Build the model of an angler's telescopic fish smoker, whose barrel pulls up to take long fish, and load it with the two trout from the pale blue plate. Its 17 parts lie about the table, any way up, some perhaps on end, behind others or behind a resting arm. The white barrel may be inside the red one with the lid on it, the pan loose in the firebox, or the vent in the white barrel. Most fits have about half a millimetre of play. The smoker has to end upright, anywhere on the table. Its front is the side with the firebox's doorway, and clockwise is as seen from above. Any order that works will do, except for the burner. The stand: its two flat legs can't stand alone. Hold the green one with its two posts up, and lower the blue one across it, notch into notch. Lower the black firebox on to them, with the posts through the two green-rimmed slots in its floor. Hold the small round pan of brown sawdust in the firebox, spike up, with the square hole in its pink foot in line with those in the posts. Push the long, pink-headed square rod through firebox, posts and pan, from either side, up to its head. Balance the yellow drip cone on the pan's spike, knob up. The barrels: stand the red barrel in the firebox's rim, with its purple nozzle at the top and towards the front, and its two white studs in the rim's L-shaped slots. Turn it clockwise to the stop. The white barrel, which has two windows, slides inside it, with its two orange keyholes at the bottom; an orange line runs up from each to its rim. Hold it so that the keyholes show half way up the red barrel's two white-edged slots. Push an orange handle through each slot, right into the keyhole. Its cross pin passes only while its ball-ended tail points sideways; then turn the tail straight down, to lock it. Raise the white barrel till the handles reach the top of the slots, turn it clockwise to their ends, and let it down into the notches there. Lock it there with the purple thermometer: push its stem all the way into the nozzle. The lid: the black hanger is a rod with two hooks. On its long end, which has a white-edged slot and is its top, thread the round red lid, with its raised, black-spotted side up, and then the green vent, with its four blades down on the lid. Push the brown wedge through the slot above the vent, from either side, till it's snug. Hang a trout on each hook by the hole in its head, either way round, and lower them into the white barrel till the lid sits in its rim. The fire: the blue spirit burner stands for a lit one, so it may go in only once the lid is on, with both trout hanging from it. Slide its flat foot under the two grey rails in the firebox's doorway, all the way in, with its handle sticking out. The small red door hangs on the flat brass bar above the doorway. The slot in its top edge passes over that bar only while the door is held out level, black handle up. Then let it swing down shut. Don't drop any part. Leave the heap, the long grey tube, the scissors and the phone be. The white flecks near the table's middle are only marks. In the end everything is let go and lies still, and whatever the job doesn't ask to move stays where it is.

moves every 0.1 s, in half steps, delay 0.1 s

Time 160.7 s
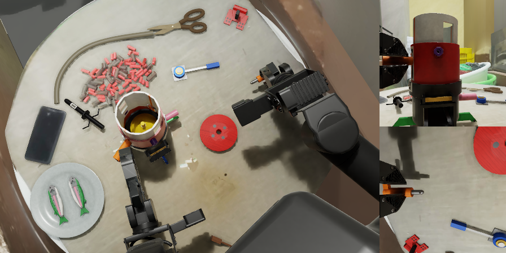C578 R546739332495589545453458578017e611680243 L466717284471502596499600498015e435667188

R432492462506494496490e479512507
R435490465508494497490e482510518
R431484472503486499490
R427480477496482500490
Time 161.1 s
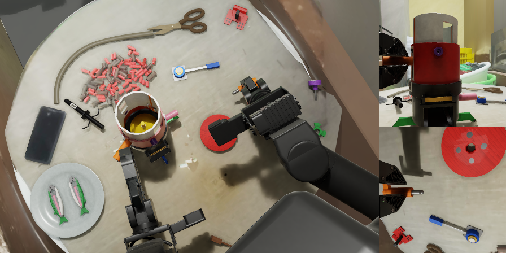C578 R533738324495588547448457574017e607683244 L466717284471502596499600498015e435667188

R428472488496482500490
R453480495499490502490e489504539
R454480497496490503490e492502547
R443476494491482500490
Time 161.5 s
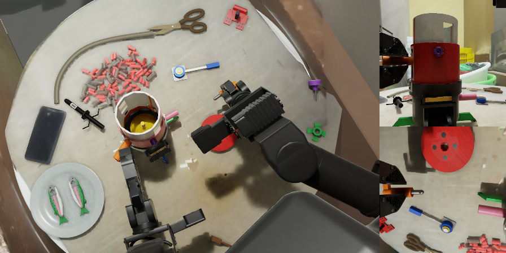C578 R521733322490590542440461569017e602685252 L466717284471502596499600498015e435667188

R428468497492480503490
R454478502496488503490
R455478500495488502490
R442476496490482502490
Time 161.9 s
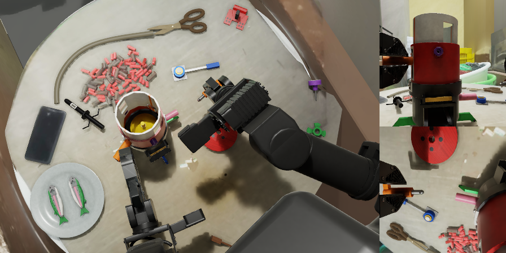C578 R512730321486592536434464565017e598685259 L466717284471502596499600498015e435667188

R428466502490480506490e464498563
R456478503494488504490e482494549
R462478508497488501490
R455480500493486501490
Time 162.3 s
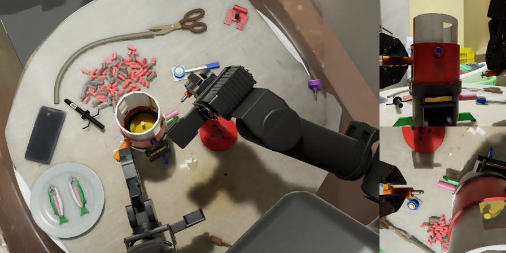C578 R501724320479594528427467559017e591685268 L466717284471502596499600498015e435667188

R453474504492486503490
R461478503494488504490
R469482504496492503490e487488540
R474488503495494502490e491488540
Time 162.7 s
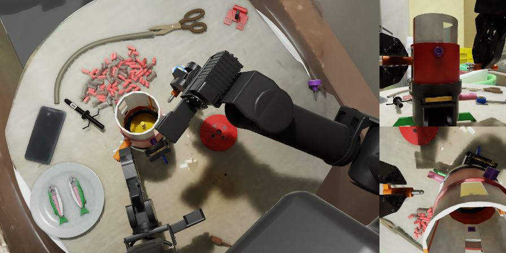C578 R494721320476595522423468555017e588684274 L466717284471502596499600498015e435667188

R482490504497494501490
R487492504497494501490
R488494501
R489494504500498500490
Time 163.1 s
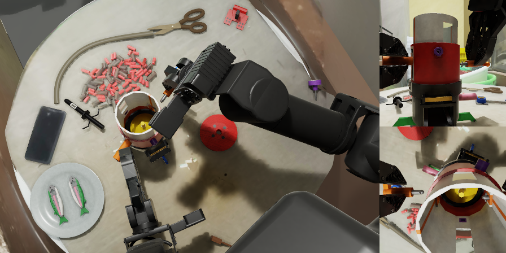C578 R491719320475595518421469553017e586682279 L466717284471502596499600498015e435667188

R488494501497496501490e497488528
R487494500e500486531
R492494507
R495498502
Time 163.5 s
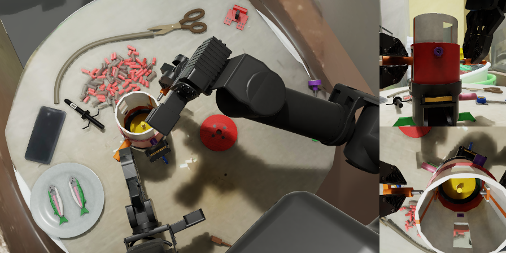C578 R488718320474595517421469552017e585681282 L466717284471502596499600498015e435667188

hold
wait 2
R497500496496498496490
R496502491488496492490
R489500490489498495490
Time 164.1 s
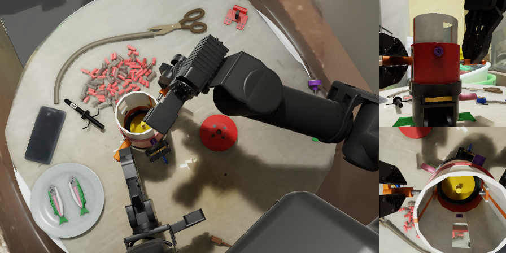C578 R488719319477597512419474552017e583680284 L466717284471502596499600498015e435667188

R490498493495500497490
R491498491e496486525
R492498489e502484528
R496498496
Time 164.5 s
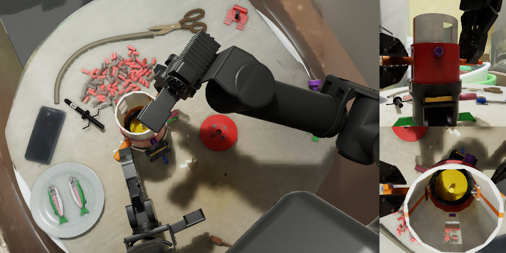C578 R486719317478597510419476553017e581679286 L466717284471502596499600498015e435667188

R494498490
R494498490
R492498489e498490517
R492498489e500486522
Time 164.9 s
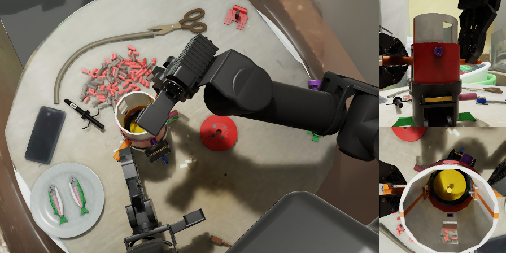C578 R486718316478597510419476554017e581678288 L466717284471502596499600497015e435667188

R493500487
R493500487
R494500490
R496500491e497490514
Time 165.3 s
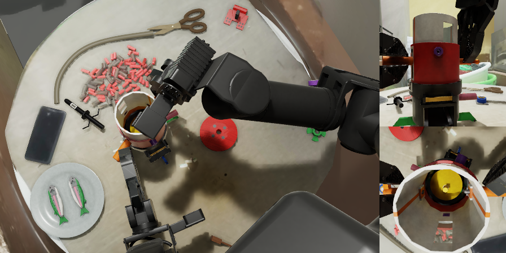C578 R484718315478597510419476553017e581677290 L466717284471502596499600498015e435667188

R498500495e501490516
hold
hold
hold
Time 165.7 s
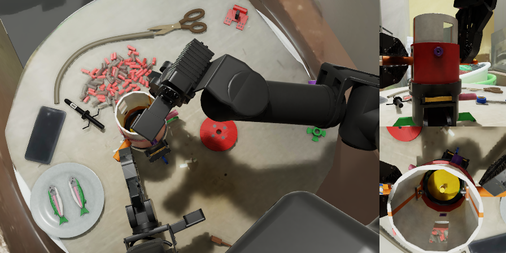C578 R484718314478597510418476553017e583676291 L466717284471502596499600498015e435667188

hold
R500500500509500513490
R500500500518500527490
R507504495519500530490
R509506496518500531490
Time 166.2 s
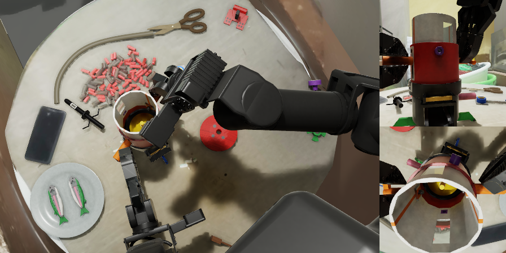C578 R483718315463591520424458549017e590677287 L466717284471502596499600498015e435667188

R509506496518500531490
R510506494519500530490
R510506494519502530490
R510508494519502530490
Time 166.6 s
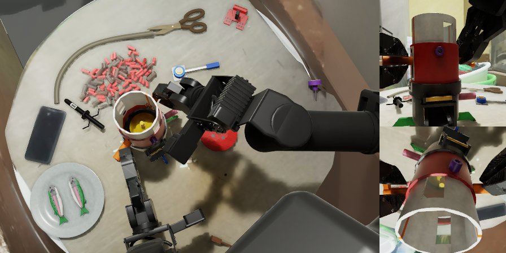C578 R483717315440572534440431540017e606676278 L466717284471502596499600498015e435667188

R510508494519500530490
R509508496521500530490
R509510496521500530490
R509510496519502530490
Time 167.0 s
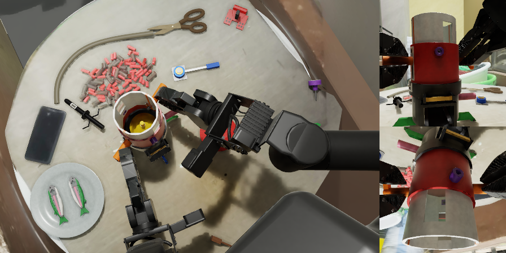C578 R483717314425550544459413528017e615675271 L466717284471502596499600498015e435667188

R506510496519502530490
R505510498519500530490
R505510498519500530490
R505510498519502530490
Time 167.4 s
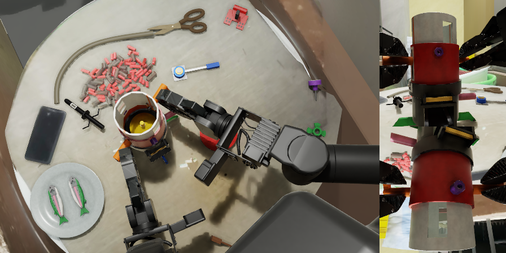C578 R484717314417527549478404515017e617676266 L466717284471502596499600498015e435667188

R504510497519502530490
R502510496519502530490
R501510498519502530490
R500510500519500530490
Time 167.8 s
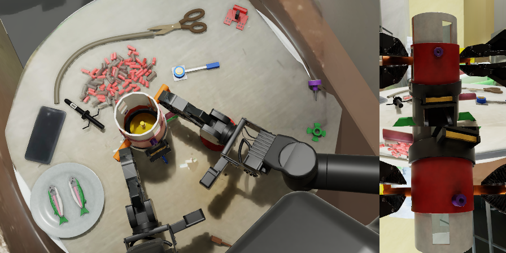C578 R484717314415495552505400499017e611680262 L466717284471502596499600498015e435667188

R497510501521500530490
R497510501521502530490
R497508501510500516490
R495508502
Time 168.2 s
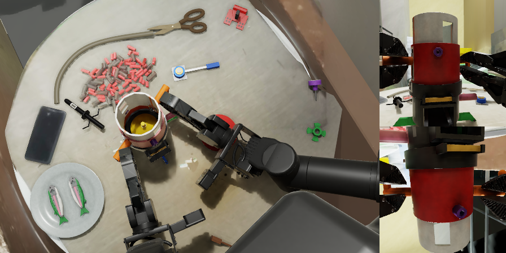C578 R484718314417476551521403488017e604683260 L466717284471502596499600498015e435667188

hold
hold
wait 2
R500494500 L500492500
R500484500 L500484500
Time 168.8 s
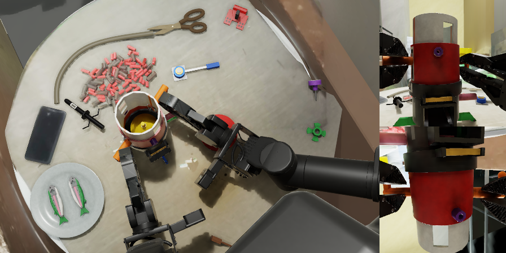C578 R484718314417477550520403489017e603683261 L466716284471503596499600497015e435666188

R503478499 L499478502
R503476499 L501478503
R503480499 L499484502
R501484498 L500488500
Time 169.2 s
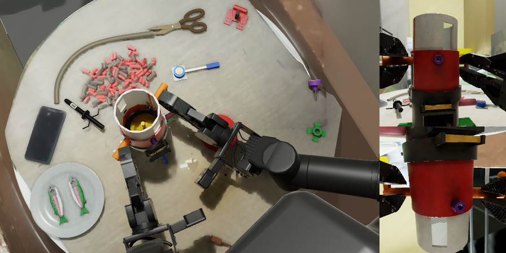C578 R484714314417477551520403489017e605683261 L466713284471502596499600497015e434666188

R501492498 L500492500
R500496500
R500496500
R501496498
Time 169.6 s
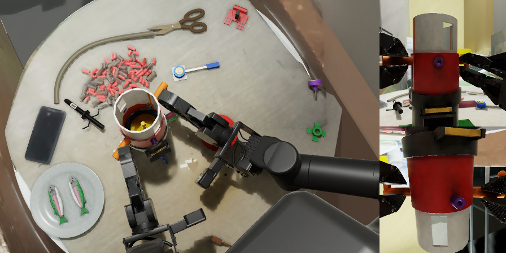C578 R484714314417477551520403489017e606682261 L466712284471502596499600497015e433665188

R501496498
R500496500
R500496500
R501496498
R499496497
R499496497
R501496498
R500496500
R498496499
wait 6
R500494500
R502492501
R505494498500508500490 L496500503500508500490
R509496496499514502490 L493500505500514500490
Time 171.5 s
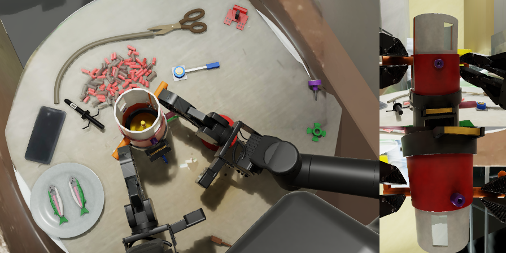C578 R485713314419477553520403487017e605683259 L466712284474502597499600498015e431663189

R507500490499514502490 L487502503499514502490
R509500491500514500490 L489502504499514502490
R509500491499516502490 L488502505499514502490
R507500490499516502490 L488502505499516502490
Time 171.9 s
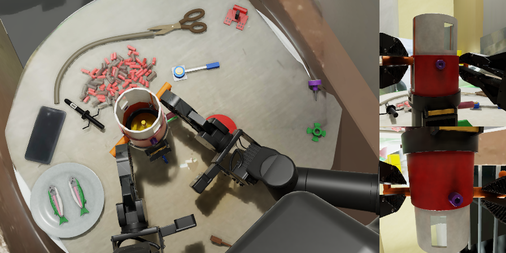C578 R486712313425476562519403485017e603684253 L465712285485502599499600498015e427656189

R505500489500514500490 L488504505499516502490
R506502487500514500490 L487504504499514502490
R506502487499514502490 L488502505499514502490
R506502487497514501490 L488502505499514502490
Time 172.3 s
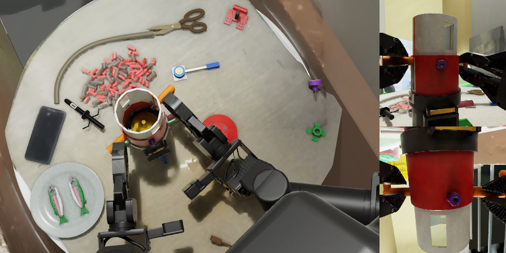C578 R488712312431476569517403483017e600685248 L463712286494502600499600498015e423651190

R506502487498514499490 L487502507500514500490
R504500487500516500490e479504487 L487502507500514500490
R504502487500516500490e478506491 L486502506499514502490
R500500487500512500490 L486502506499514502490
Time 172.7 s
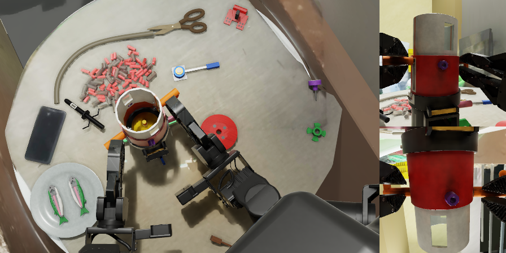C578 R489712310440476577515403481017e596686242 L462712288507502600499600498015e420645190

R502500487499514502490 L487502507501514503490
R504502487499514502490 L487502507501514503490
R504502487500514500490e475504492 L489502508499514502490
R504500488500514500490e473504500 L489502508499516502490
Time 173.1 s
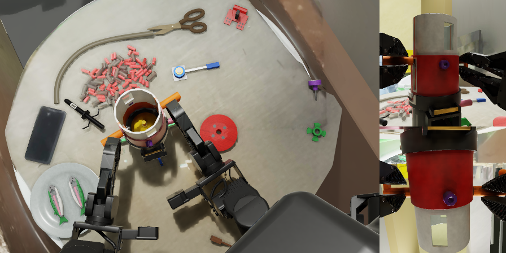C578 R491713309448476582513403480017e591687239 L461712289516501599499600499015e419641191

R496500491500508500490 L490502506499508502490
R496500494 L492502503e499500493
Le500504491
hold
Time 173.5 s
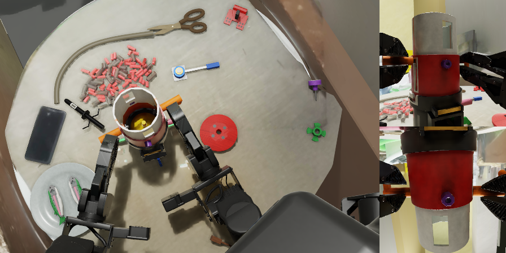C578 R490712308451476584513403480017e589687239 L460712290520502598498600499015e418640191

hold
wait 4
R500496500 L500498500
R500492500 L500494500
R500488500 L500490500
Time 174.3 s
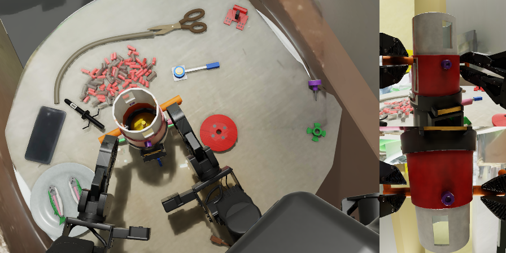C578 R490712308451477584512403480017e589687240 L460712290519502598498600498015e418640190

R500484500e507502526 L499488502
R497488505502492501490e521500544 L501490498502494501490
R490488511504482502490 L504494493502486501490
R493492514502482501490 L512496490501482498490
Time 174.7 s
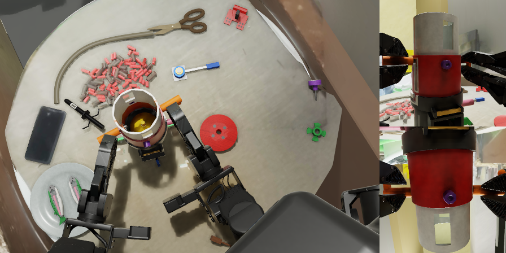C578 R490711308445477580514403482017e593687246 L460711289513502599498600498015e418641189

R493492514502482501490 L513496491501482498490
R493492514502482501490 L513494493503484499490
R495492515502482501490 L513494491503484499490
R496494509502490501490 L511498496501490498490
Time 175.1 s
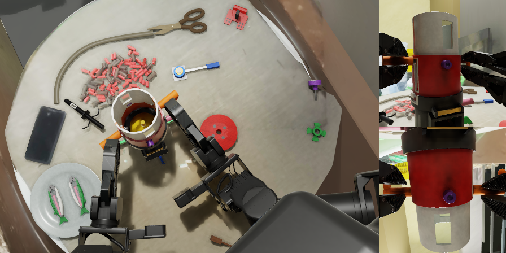C578 R488711310436477573516403483017e598686252 L461711287501502600498600498015e420645188

R499498506 L509502500
R498500504 L502502501
R498502504 L501502503
R498500504 L501502503
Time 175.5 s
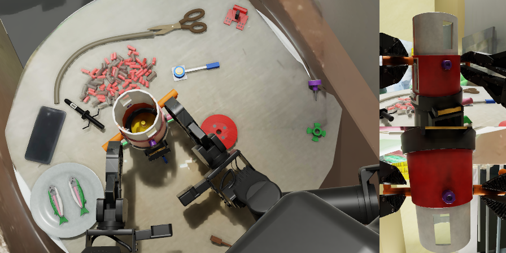C578 R489712310435477573516403483017e599685254 L462712287500503600499600497015e421647188

R498500504e496500512 L504502502
R498502504e496500512 L502504501
R497504501 L502506501
R499504502 L503506499
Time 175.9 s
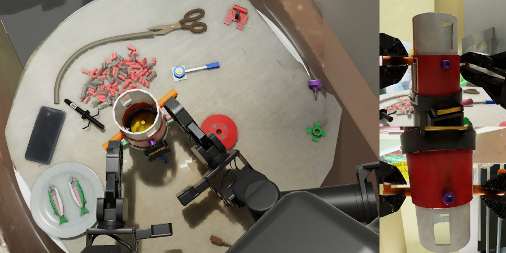C578 R488712310436476573517403482017e598686255 L462712287500502600499600498015e421648189

R499504502 L503504499
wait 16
R502500501 L499502497
L497500496
R505500498500506500490 L496500500500506500490
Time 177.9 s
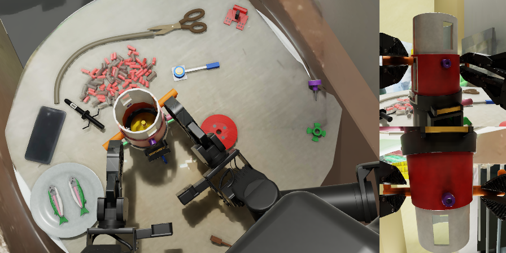C578 R488713311436476573517403483017e598686254 L462712287500501600499600499015e421647189

R508500497500512500490 L494500504500512500490
R508500493500514500490 L488502505499512502490
R506500492500514500490 L487500507499512502490
R507500490500514500490 L487500507499512502490
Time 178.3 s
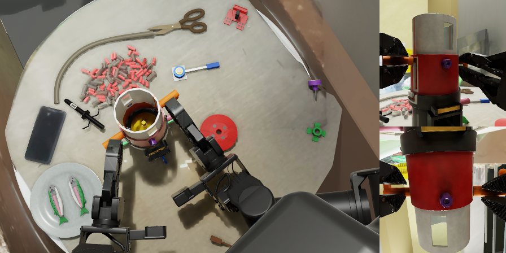C578 R489713310443476579515403482017e594687250 L462712288510501599499600499015e420644189

R507500490501512498490 L487500509499512502490
R507500490501512498490e479504489 L487500509499514502490
R506500487502514501490e474504489 L487500509501514503490
R503500490502514501490 L487500509501512503490
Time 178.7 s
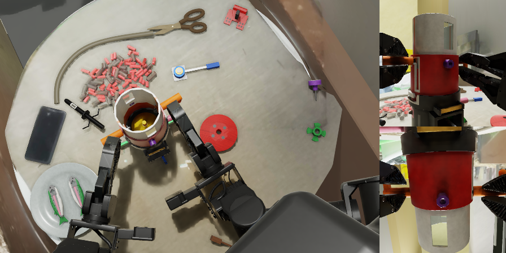C578 R491713308451476584513403480017e589688246 L460712289520501598499600499015e418640190

R504500491500514500490 L487500507499512502490
R503500495500508500490 L490500506499506502490
R502500496 L491500504
R504502500
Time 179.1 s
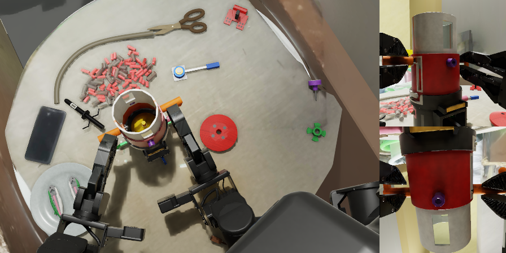C578 R491713307455476586512403479017e586688244 L459713290524502597499600499015e418639191

R504500500
R504500502
R504500502
R504500500
R504500500
R504500502
hold
R504500502
R504500502
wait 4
R504500497500504500490 L499498502500506500490
R504500496500510500490 L497498505500510500490
R500504496498508499490 L496502504
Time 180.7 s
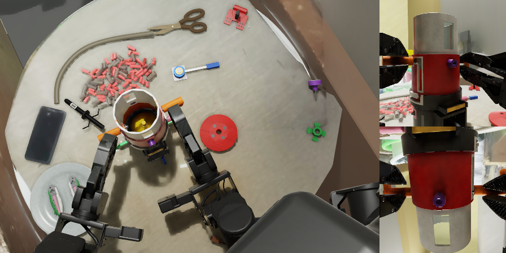C578 R491713307458476588511403479017e585688244 L459712291528502596498600499015e418638192

R501506498e494502513 L499506502
R502506501e498502521 L500506500
R497500501 L498508499
L500504500
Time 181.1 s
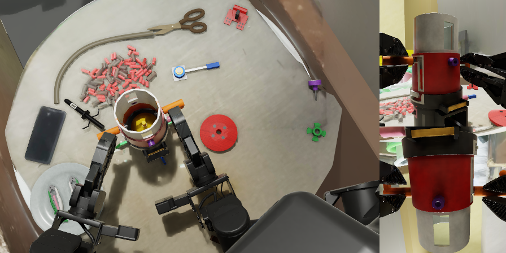C578 R491714306459477588511403479017e584688244 L459713291529502596498600499015e418638193

hold
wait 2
R500502500502500501514
R500502500500500500513
R499502502500500500512
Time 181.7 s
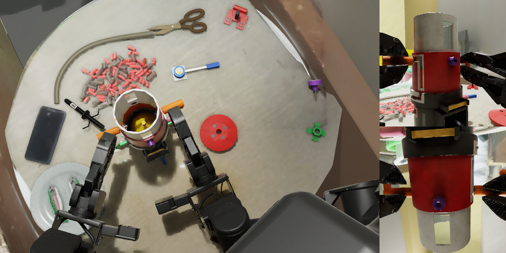C578 R492714307459476588511403479024e583688244 L459713291528502596498600499015e418638193

R498498499500498500505
hold
hold
hold
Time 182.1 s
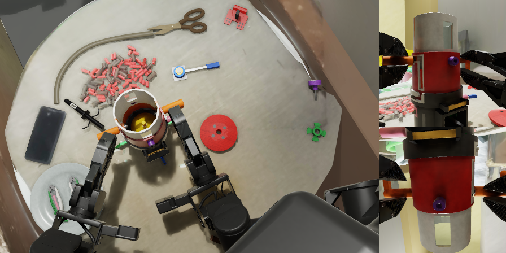C578 R491714307458476588511403479029e584688244 L459713291528502596498600499015e418638193

hold
R504500487
R512502472
R527508464496504504500
R538510463492508507500
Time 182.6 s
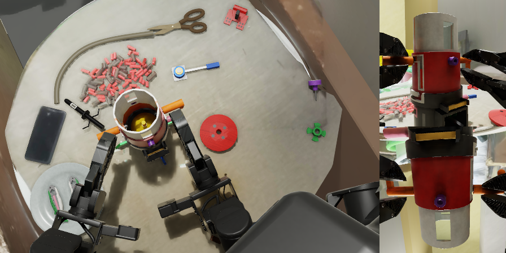C578 R495714302460476589513403479029e586688241 L459713291528502596498600499015e418638193

R551516487483516512528e517494475
R558520509478520518528e518494482
R559514521479522521521
R565520521479522521507
